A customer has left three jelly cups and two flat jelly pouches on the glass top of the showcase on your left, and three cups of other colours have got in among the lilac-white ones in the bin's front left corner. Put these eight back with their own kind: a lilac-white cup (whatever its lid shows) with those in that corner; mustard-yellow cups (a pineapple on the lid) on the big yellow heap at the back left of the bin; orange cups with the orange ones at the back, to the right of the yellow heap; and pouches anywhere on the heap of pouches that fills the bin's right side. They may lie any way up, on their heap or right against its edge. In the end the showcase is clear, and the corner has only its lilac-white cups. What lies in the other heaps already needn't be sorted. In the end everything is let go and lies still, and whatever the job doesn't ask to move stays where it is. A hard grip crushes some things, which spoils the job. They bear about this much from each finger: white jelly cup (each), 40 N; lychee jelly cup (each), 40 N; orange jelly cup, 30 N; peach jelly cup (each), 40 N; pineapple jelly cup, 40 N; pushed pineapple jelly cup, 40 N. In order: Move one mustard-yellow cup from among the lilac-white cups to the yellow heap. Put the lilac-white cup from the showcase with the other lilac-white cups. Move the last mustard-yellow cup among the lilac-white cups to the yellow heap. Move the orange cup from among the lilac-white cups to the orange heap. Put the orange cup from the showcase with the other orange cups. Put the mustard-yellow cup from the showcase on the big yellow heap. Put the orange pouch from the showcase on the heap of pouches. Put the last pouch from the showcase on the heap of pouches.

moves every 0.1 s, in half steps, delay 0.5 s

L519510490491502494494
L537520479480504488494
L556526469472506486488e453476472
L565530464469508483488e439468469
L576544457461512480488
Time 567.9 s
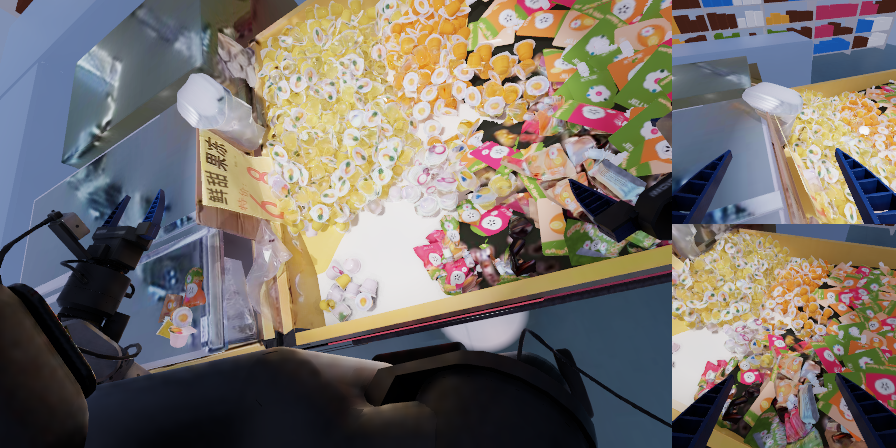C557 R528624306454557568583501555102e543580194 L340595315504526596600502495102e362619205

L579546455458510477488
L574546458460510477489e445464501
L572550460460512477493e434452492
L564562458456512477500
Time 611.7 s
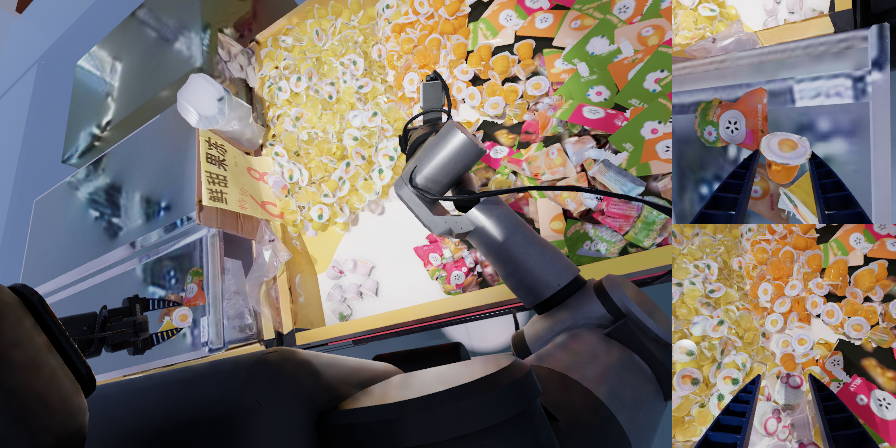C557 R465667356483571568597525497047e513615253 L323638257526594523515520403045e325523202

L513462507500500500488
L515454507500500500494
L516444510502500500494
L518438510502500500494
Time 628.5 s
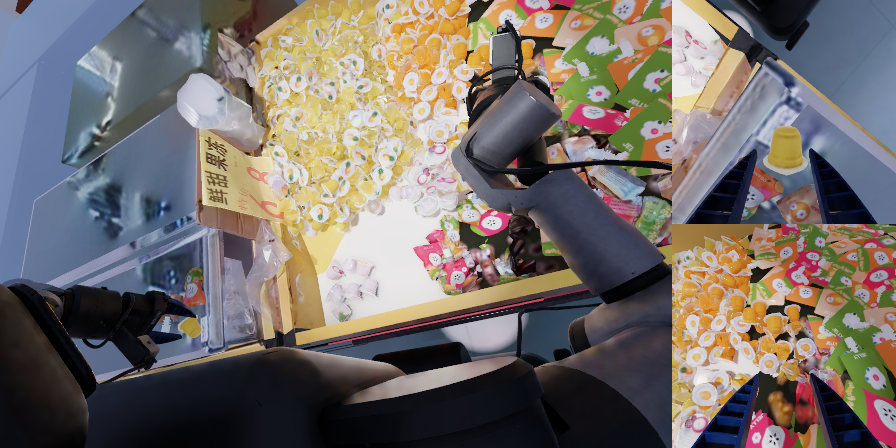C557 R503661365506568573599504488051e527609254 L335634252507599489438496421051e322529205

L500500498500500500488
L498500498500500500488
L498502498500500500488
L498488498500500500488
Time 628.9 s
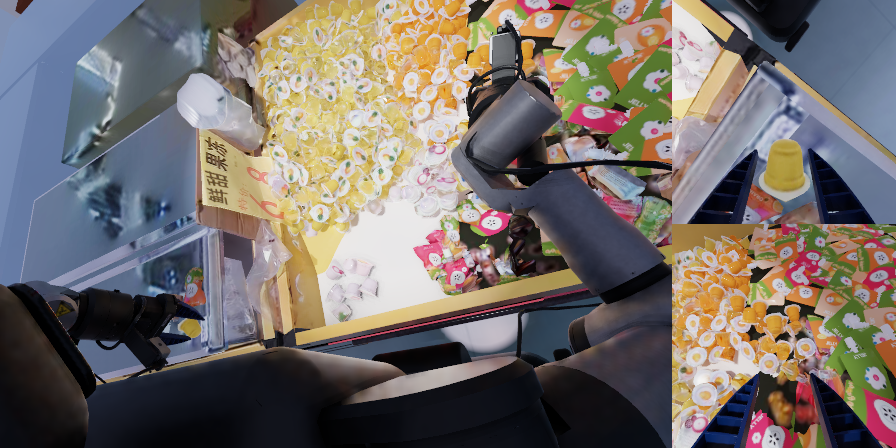C557 R503661365506568573599504488051e527609254 L335639251507599489438495422048e321532206

L498476498498500500488
L498460502500500500488
L497452504500500500494
L497442504500500502494
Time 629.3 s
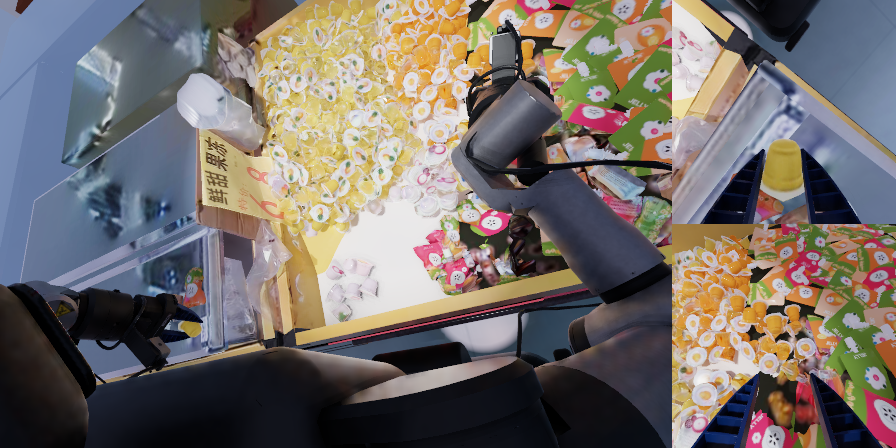C557 R503661365506568573599504488051e527609254 L335639251507599489438496422033e321531205

L497436505502500500494
L497460505502500500504
L497486504
hold
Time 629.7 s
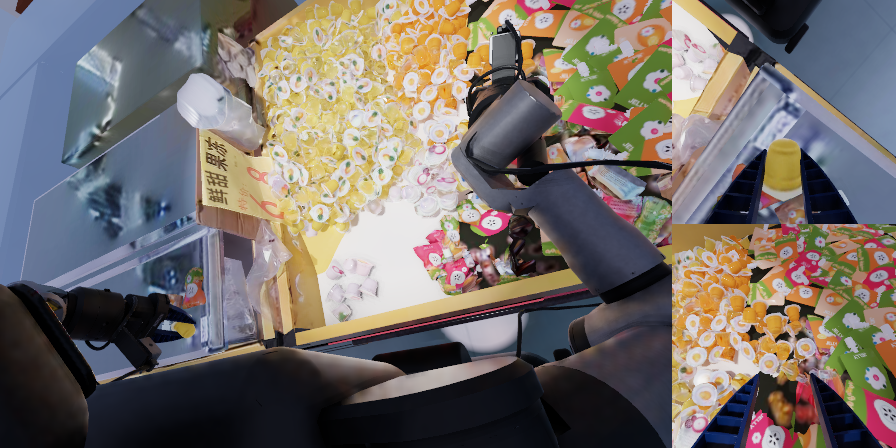C557 R503661365506568573599504488051e527609254 L335633251508599488438496422031e323528204

hold
hold
hold
L530502523499488494500
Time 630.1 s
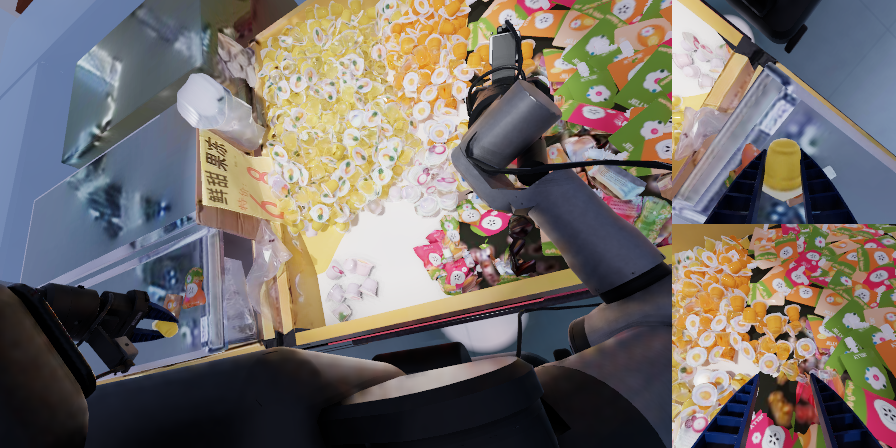C557 R503661365506568573599504488051e527609254 L335624252507599489438496422031e325524202

L558504547498476489500
L581504570499468484500
L592504578500464482500
L597506585498462481500
L596508589498460481500
L591514594500460480500
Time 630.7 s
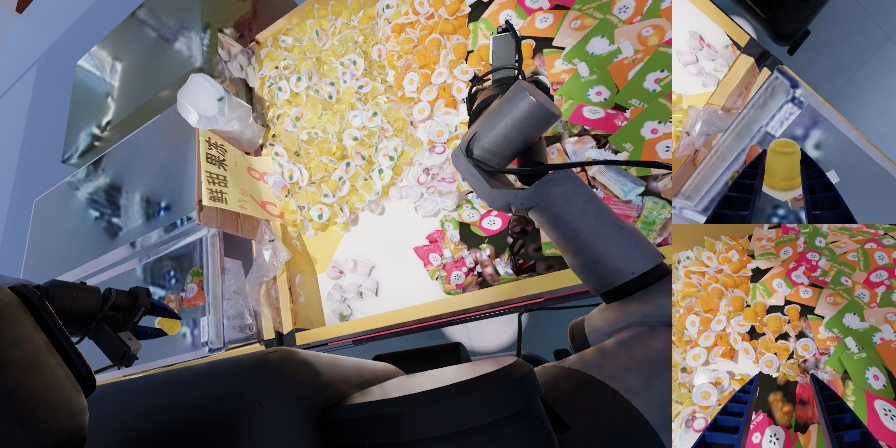C557 R503661365506568573599504488051e527609254 L338624254510599488444496418031e323527204

L586520596498460479500
L578528596500458482500
L573532599501456486500
L562540603507454495500
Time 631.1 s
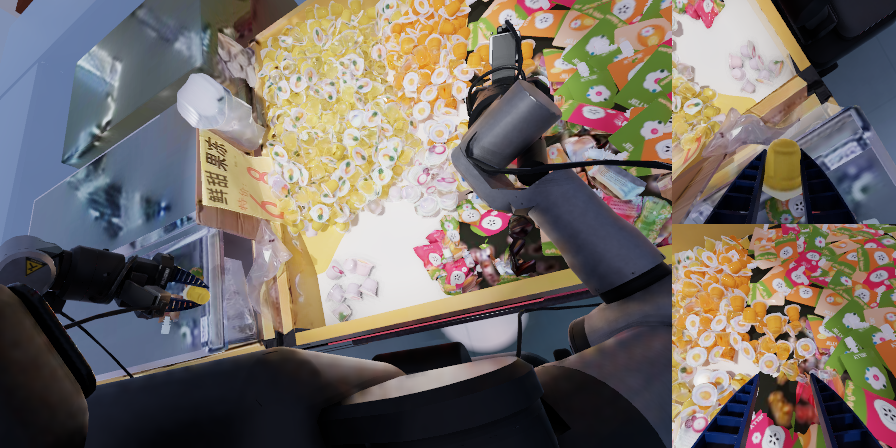C557 R503661365506568573599504488051e527609254 L357626270525596491469499405031e319544216

L558546606511456504500
L548552604512458509500
L542554605512458511500
L534560603512458511500
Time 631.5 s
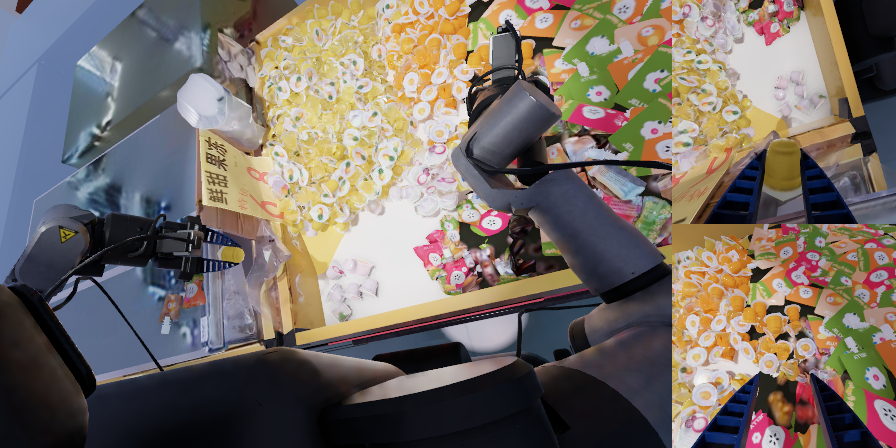C557 R503661365506568573599504488051e527609254 L374630290539592501501501400031e320558230

L529562604512458509500
L525566605512458509500
L523566605512458509500
L524564599511460508500e597556555
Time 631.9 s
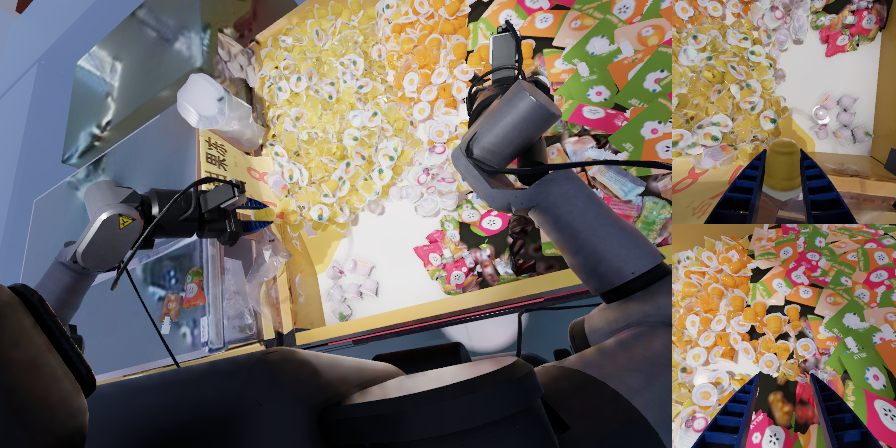C557 R503661365506568573599504488051e527609254 L384640312532592521534510407031e327569242

L521560594511462508500e608550551
L519556575507468506500
L514554560505476505500
L504560538503488505500
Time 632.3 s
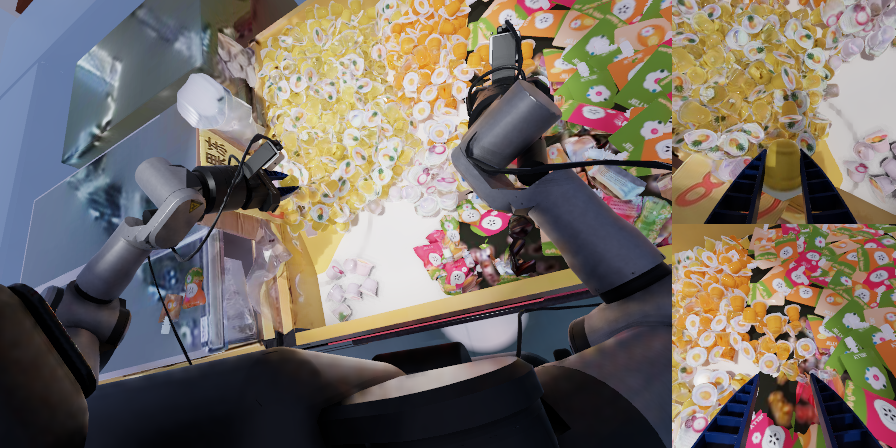C557 R503661365506568573599504488051e527609254 L389652335516591538561521424031e340579255

L502562521
L496554509
L499544506
L500524502500500500518
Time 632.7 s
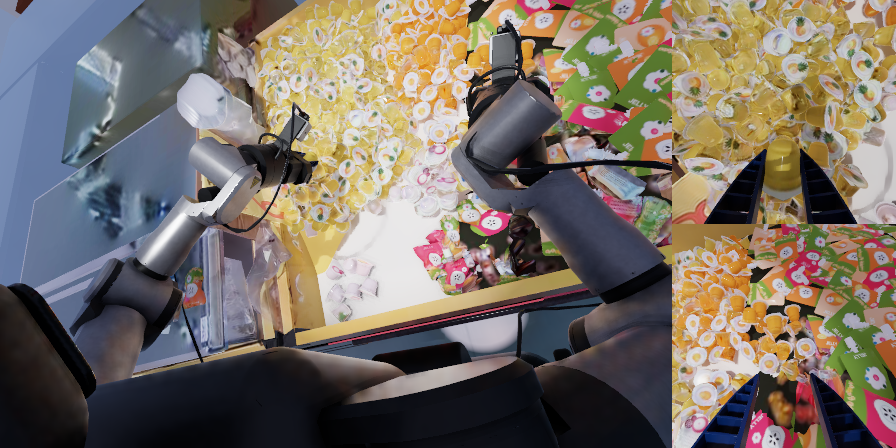C557 R503661365506568573599504488051e527609254 L392664353501589546577529443031e359587265

L496510497498500500518
L496504497500500500512
L496502499
hold
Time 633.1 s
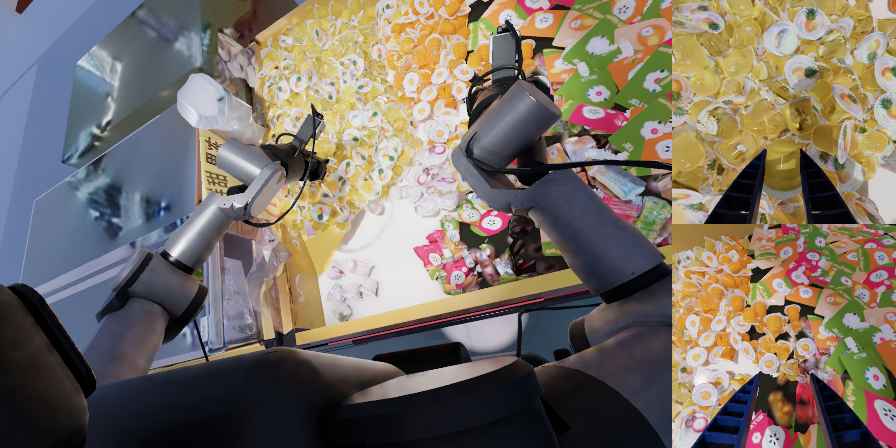C557 R503661365506568573599504488051e527609254 L393674357498588547579530446031e370590267

L496502499
L496502499
L496502497
L496502497
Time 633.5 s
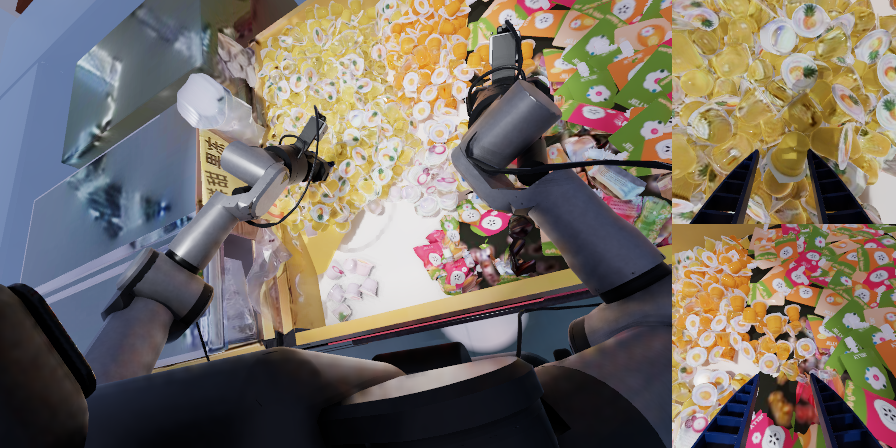C557 R503661365506568573599504488051e527609254 L393676358499588547579530446047e372591268

L496504497
L496504499
L496504499
hold
hold
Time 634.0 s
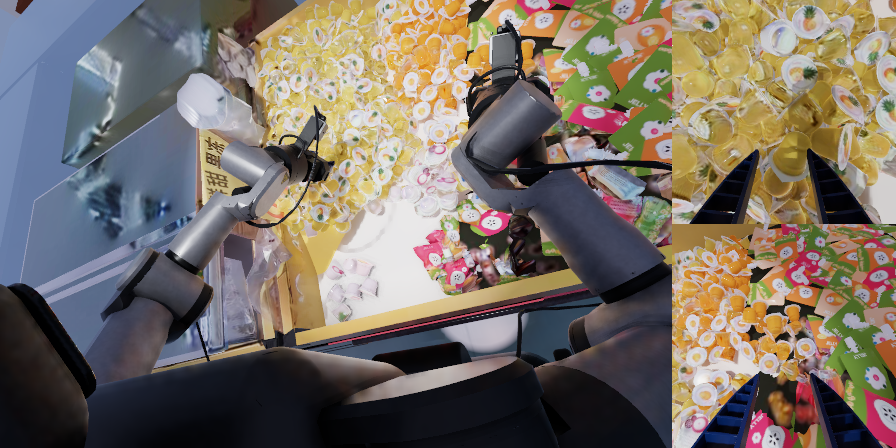C557 R503661365506568573599504488051e527609254 L393676358499588548579530446047e372591267

hold
L500474490
L500448482
L493426464498504500540
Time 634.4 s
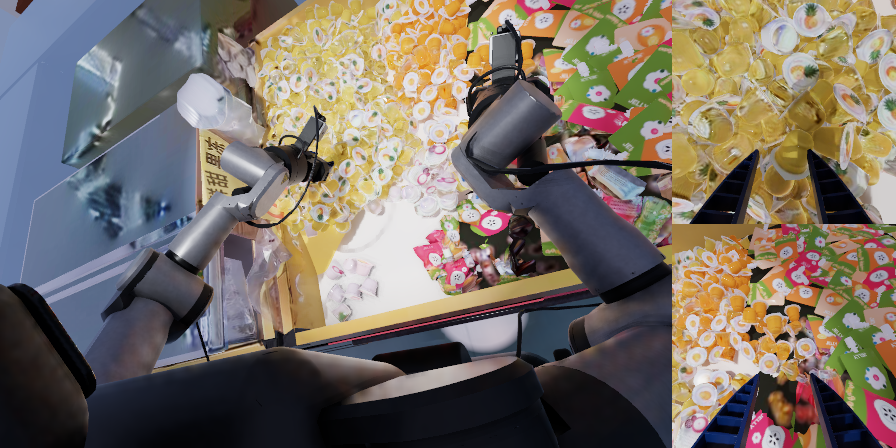C557 R503661365506568573599504488051e527609254 L393677358498588547579530446047e372591267

L489418445494508499540
L484414421491512496540
L481418406489516496523
L476420399489516496511
L478420399489516496500
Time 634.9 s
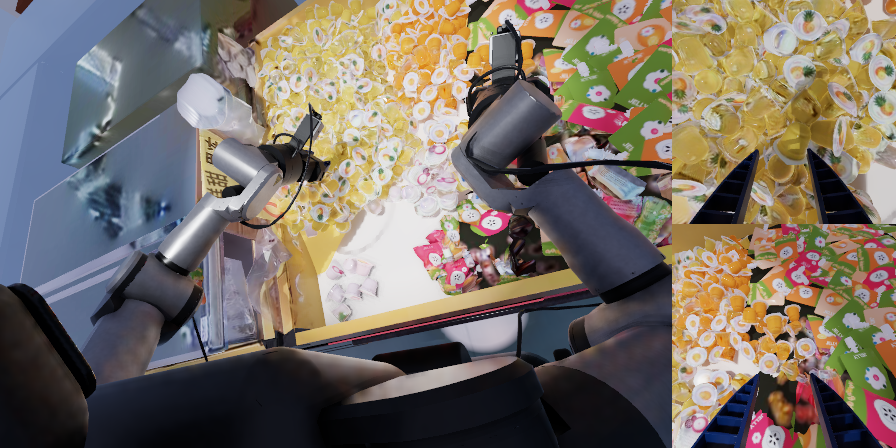C557 R503661365506568573599504488051e527609254 L393670354499588547578530446054e365589266

L478418399489516496500
L476418401489518496500
L467420401486518497500
L461424402486516497500e439412440
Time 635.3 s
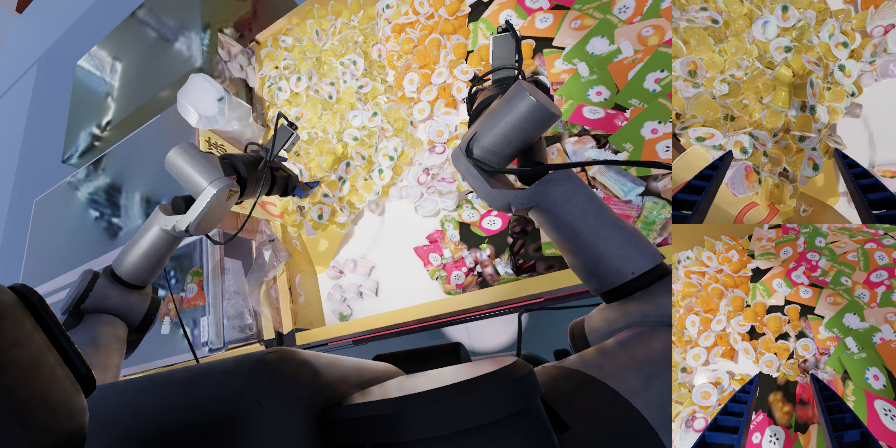C557 R503661365506568573599504488051e527609254 L390653338505592540573524436101e347583259

L447430403487518495500e440404426
L432434406486520497500
L416446415487516503500
L405456419490516510500
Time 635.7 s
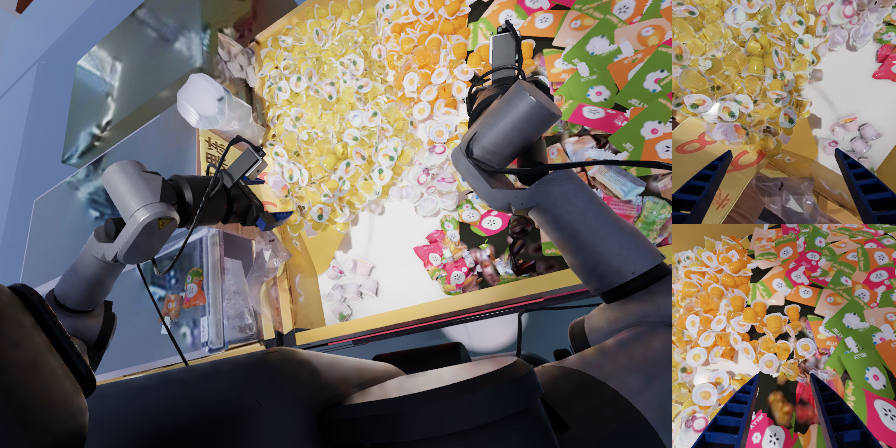C557 R503661365506568573599504488051e527609254 L386637317512595530565515426101e333572249

L393470427489516514500
L385478435489514516500
L378490446489512516500
L377496454489512516500
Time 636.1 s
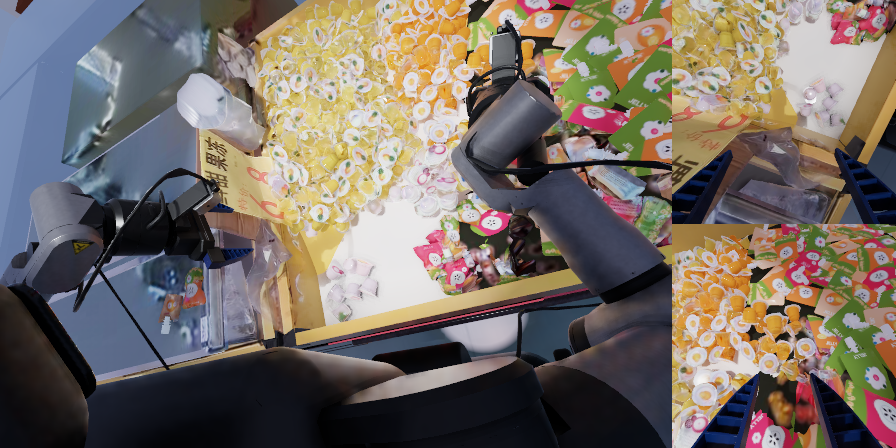C557 R503661365506568573599504488051e527609254 L377625299518597518555505417101e323557237

L390502461491510514500
L403504466492508511500
L424504472492506509500
L439502479494504507500
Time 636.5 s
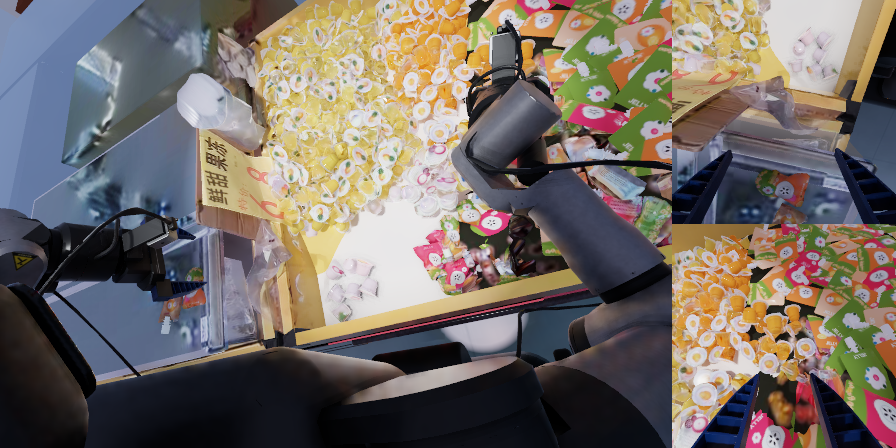C557 R503661365506568573599504488051e527609254 L353617283511599508542503409101e319543219

L466502487
L487502495
hold
hold
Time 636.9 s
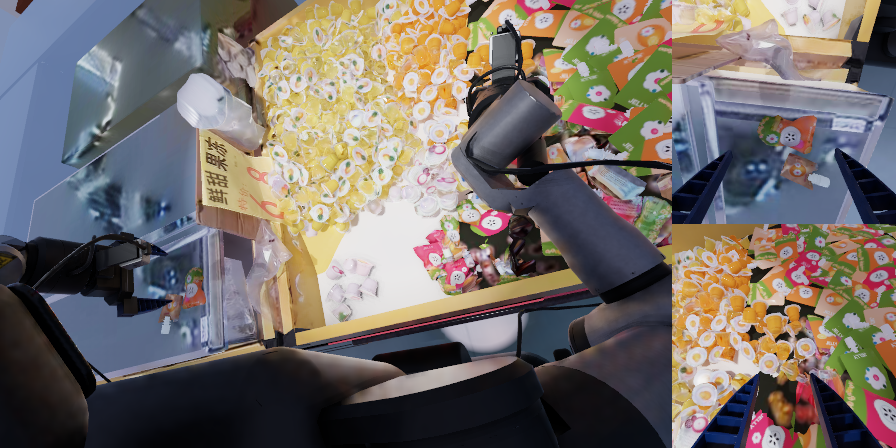C557 R503661365506568573599504488051e527609254 L332617276502600501534501406101e320537212

hold
L499526496
L499552496
L502564492
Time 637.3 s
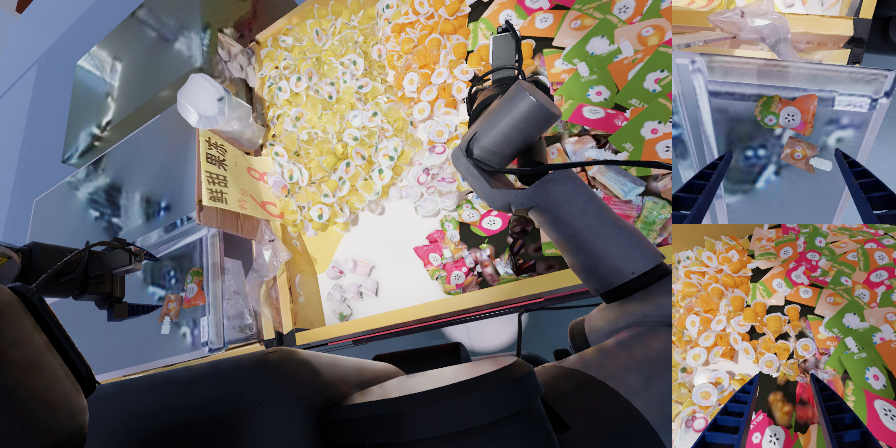C557 R503661365506568573599504488051e527609254 L327618274500600500532500405101e320536211

L504562493
L503554495
L501548494
L501544496
L500542498
L500534498
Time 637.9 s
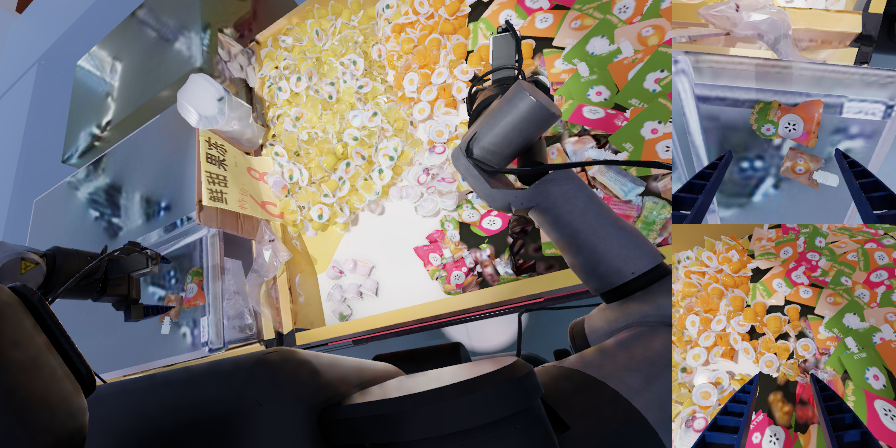C557 R503661365506568573599504488051e527609254 L326627273500600500532500405101e319538212

L500526498
L500514498500498500494
L500506500500498500494
L500504500500498500488
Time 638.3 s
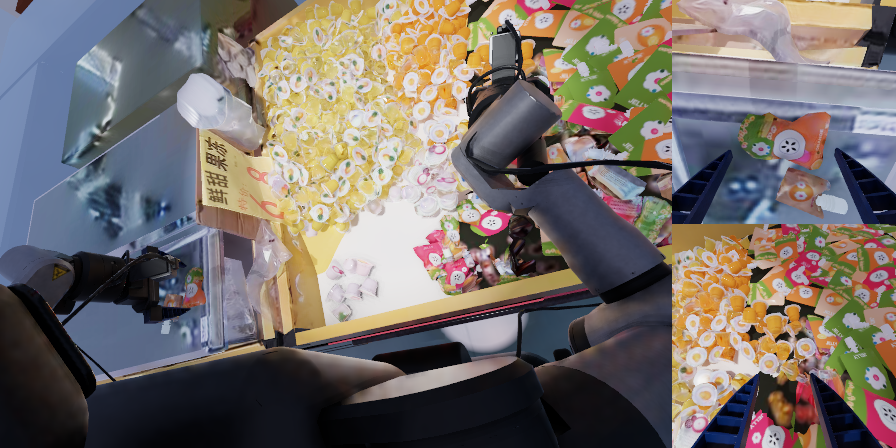C557 R503661365506568573599504488051e527609254 L326637273500600500532500405101e318542213

L500502498500500500488
L500502498500500500488
L500502498500500500488
L500488498500500500494
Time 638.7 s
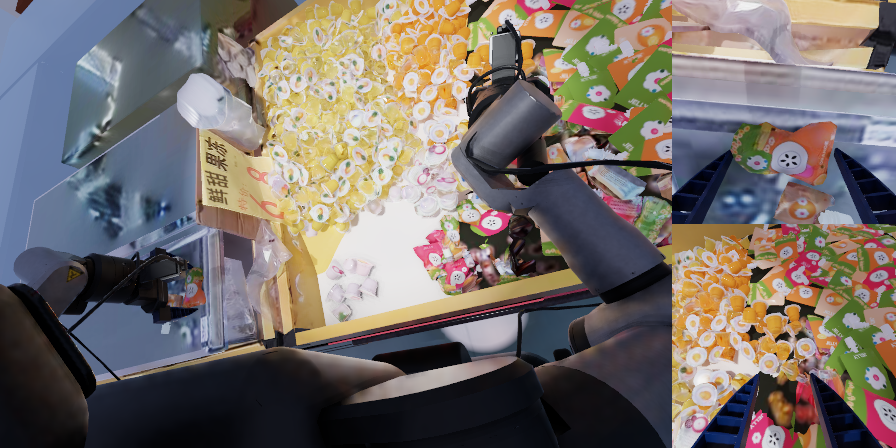C557 R503661365506568573599504488051e527609254 L326640273500600500533500406099e318545214

L500476498500500500494
L500458502500500500494
L501448504502500500504
L501438506
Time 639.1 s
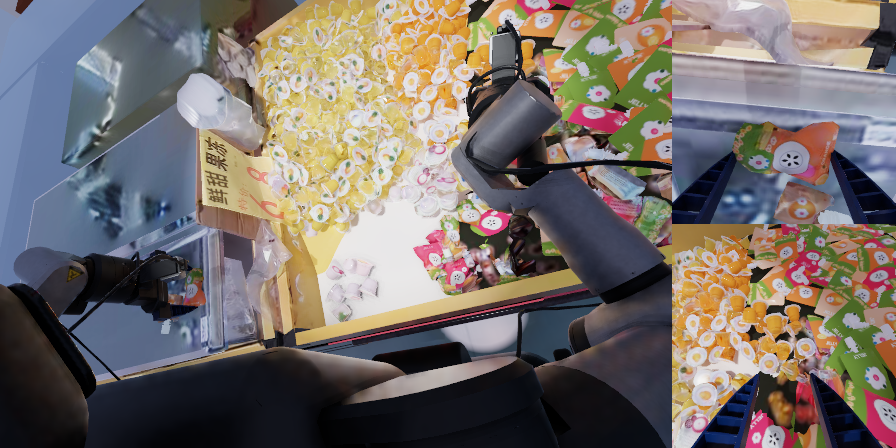C557 R503661365506568573599504488051e527609254 L326640273500600500533500406090e318544214

L499434504
L499458504
L499484504
hold
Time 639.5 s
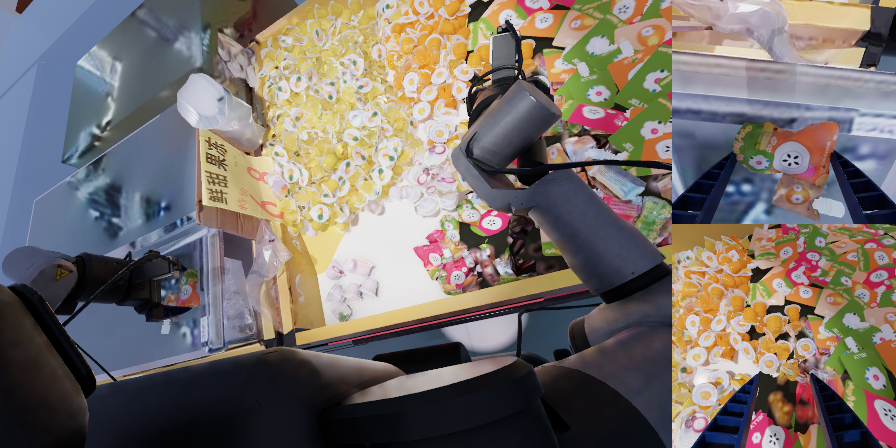C557 R503661365506568573599504488051e527609254 L326637272500600499534499406090e318542213

hold
hold
L538500512500500492500
L575504522501500486500
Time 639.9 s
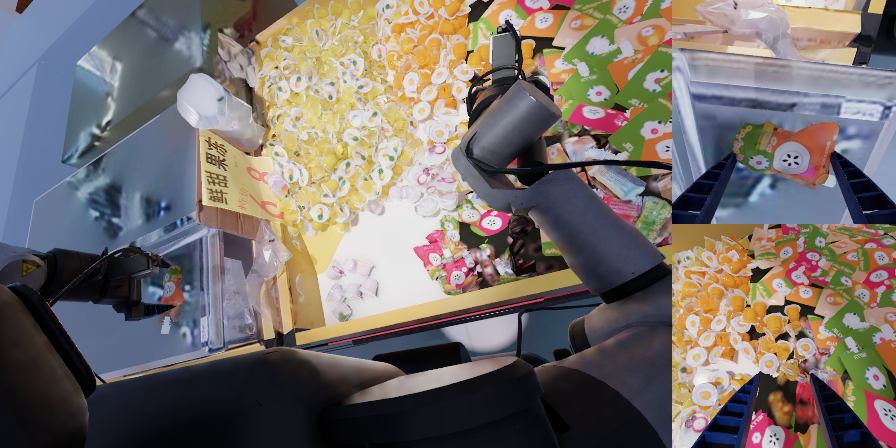C557 R503661365506568573599504488051e527609254 L326626273499600500534500406090e319538211

L606508532502500480500
L615508534501498478500
L625508538501498478500
L627508539501500478500
L625512538501500476500
L623516536501500476500
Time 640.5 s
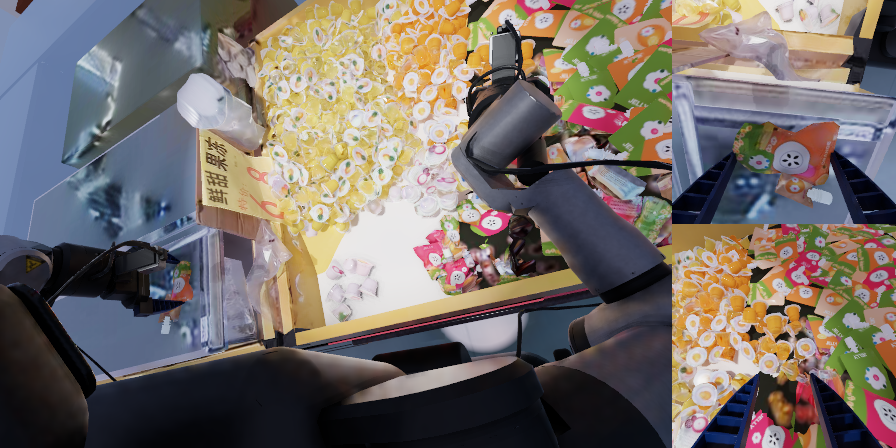C557 R503661365506568573599504488051e527609254 L336627275506600500535498406090e319541214

L622524533501498476500
L622530532501498476500
L621540527503498478500
L619544527504498480500
